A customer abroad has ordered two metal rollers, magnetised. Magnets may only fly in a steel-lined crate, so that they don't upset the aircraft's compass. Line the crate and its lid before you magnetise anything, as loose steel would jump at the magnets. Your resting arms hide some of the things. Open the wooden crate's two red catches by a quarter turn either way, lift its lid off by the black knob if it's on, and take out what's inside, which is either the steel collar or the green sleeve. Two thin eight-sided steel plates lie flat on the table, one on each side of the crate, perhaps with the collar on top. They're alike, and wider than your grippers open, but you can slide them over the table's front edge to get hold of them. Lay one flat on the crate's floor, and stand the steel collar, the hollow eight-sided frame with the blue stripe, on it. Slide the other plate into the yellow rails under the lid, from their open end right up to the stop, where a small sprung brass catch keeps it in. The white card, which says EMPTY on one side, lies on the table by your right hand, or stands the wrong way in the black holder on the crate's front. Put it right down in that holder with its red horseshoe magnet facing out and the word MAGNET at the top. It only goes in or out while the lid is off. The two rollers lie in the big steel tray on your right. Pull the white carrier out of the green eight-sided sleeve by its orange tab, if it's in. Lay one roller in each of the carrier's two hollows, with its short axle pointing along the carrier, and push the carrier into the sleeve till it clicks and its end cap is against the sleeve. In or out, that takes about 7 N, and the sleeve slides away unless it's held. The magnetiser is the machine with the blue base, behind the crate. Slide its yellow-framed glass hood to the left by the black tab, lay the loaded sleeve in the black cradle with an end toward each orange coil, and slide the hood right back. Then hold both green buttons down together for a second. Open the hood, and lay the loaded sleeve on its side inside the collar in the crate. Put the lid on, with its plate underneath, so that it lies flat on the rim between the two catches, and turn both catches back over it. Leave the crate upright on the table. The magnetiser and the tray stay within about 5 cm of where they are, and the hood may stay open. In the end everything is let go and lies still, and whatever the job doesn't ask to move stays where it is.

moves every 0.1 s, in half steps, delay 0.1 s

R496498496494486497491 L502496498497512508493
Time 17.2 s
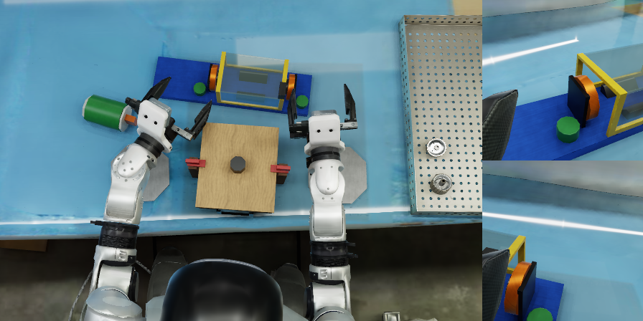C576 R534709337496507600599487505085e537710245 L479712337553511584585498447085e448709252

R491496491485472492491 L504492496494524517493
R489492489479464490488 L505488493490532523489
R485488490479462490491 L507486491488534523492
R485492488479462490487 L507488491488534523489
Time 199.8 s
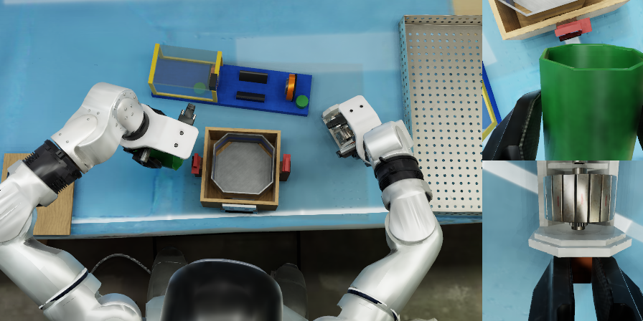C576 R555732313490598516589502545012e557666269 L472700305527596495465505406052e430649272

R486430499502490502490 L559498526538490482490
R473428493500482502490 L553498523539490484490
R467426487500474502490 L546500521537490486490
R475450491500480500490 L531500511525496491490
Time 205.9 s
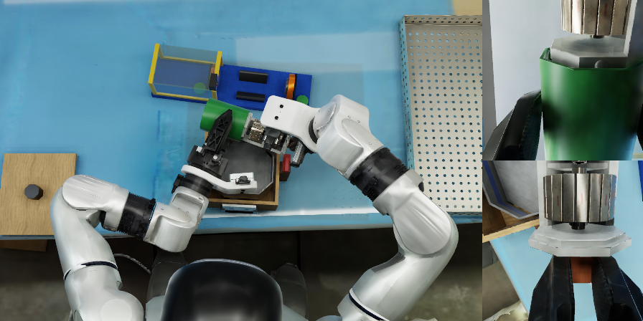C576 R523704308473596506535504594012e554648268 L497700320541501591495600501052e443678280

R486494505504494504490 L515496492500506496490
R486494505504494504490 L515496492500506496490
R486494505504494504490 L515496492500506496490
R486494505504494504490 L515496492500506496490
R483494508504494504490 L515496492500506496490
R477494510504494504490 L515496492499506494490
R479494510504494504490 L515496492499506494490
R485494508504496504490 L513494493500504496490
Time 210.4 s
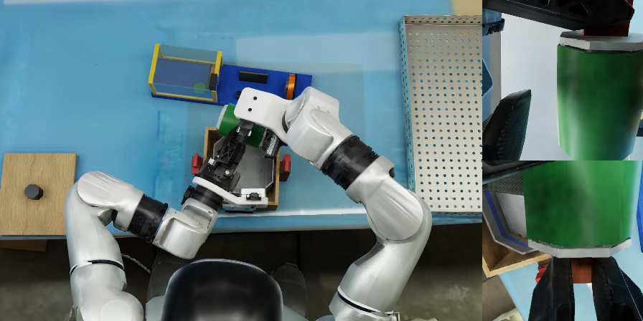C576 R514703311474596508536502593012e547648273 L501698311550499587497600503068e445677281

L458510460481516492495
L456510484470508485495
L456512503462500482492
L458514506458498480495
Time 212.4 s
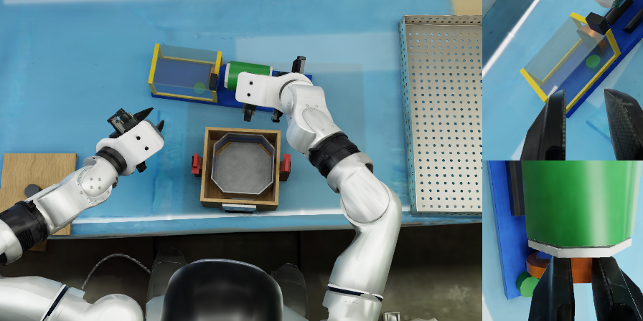C576 R517715342483582555513446583012e542661277 L466700321545548575559546434021e419653256

R503488512508498497490 L446524524460474482491
R499492506 L450524523460474482494
R501494506 L463518514472482487500
R501494506 L465514512475482489500
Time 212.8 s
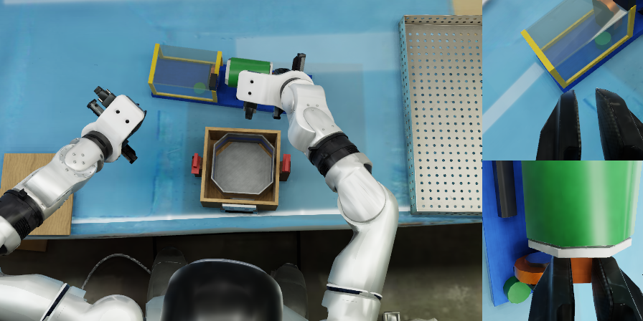C576 R517715344483580558512444582012e541663277 L459703325540561569572525436012e419653258

R500494504 L467514512475484489500
R498494504 L465514514475482489500
R498496502 L475510509483488492500
R498496502 L479508506485488492488
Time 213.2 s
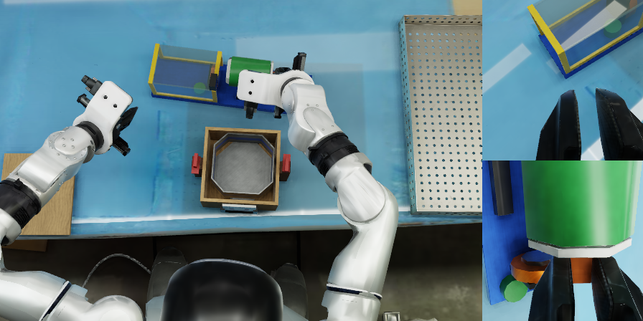C576 R518714344484580558512443581012e541663277 L455705327539566564577515438012e420653260

L481508506485490492488
L479508508485488492500
L477506508485488492500
L477506508485488492500
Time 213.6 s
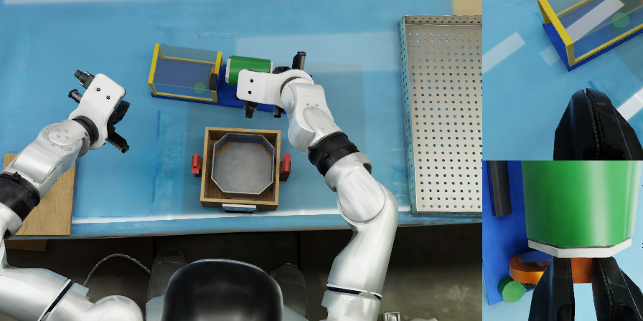C576 R517714345484579559511443581012e541662277 L453706328538569561580508441000e421653261

L481504506487490491500
L486502503491492493500
L490502501495494494500
L494500501
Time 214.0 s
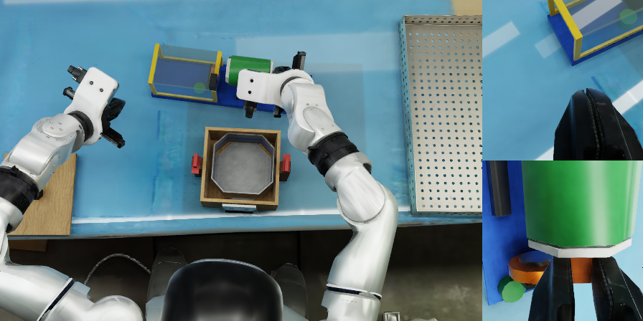C576 R517714345484579559511442581012e541662277 L451706329537572559583503444000e421653262

L494500501
L494500501
L494502499
L496504498
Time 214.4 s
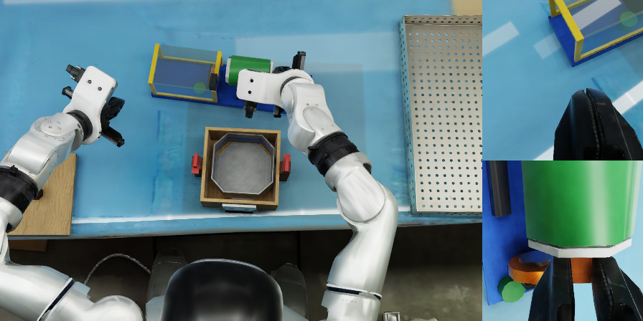C576 R517714345484579559511442581012e541662277 L451706330538571559583502445000e421653262

L496502498
hold
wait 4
R495516509500502498490
R492532517500504496490
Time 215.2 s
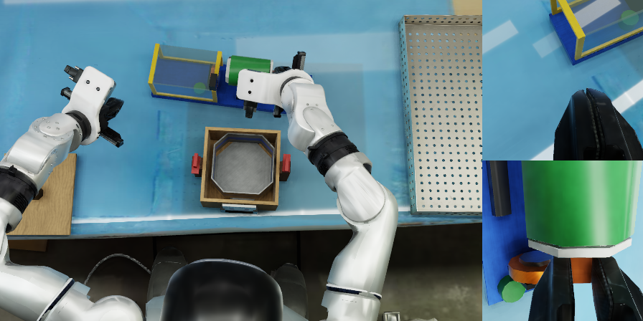C576 R517714345484579559511442581012e541663277 L450706330538572559584501445000e421653262

R497546514
R513550509
R517534504
R508530501
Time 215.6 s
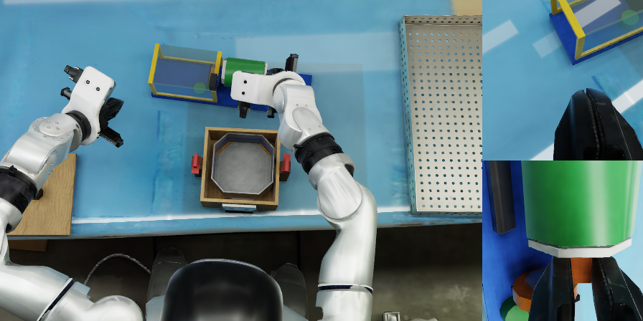C576 R515721347485580559512443581012e535668278 L450706330538572559584501445000e421653262

R506528499
R504532498
R506526499
R506518499
